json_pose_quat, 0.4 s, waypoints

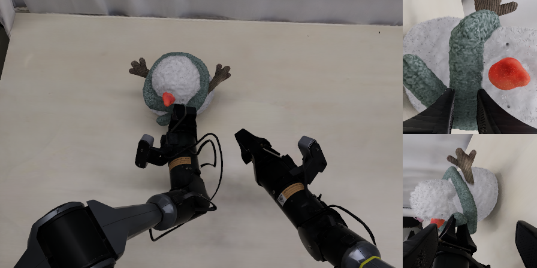R 341 -78 170, 74 49 -45, -23 -45 -86, 69. L 419 75 117, 91 19 -36, 40 -24 88, 19. Camera 85 -4 925, 34 3 -94, 8 -100 0
{"right": {"position": [0.341, -0.078, 0.170], "rotation": [0.426, -0.796, 0.305, -0.304], "gripper": 0.069}, "left": {"position": [0.419, 0.075, 0.117], "rotation": [0.280, 0.617, 0.549, 0.489], "gripper": 0.019}}

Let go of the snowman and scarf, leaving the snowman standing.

{"right": {"rotation": [0.426, -0.796, 0.304, -0.304], "gripper": 0.070}, "left": {"position": [0.419, 0.071, 0.115], "rotation": [0.280, 0.619, 0.546, 0.490], "gripper": 0.000}}
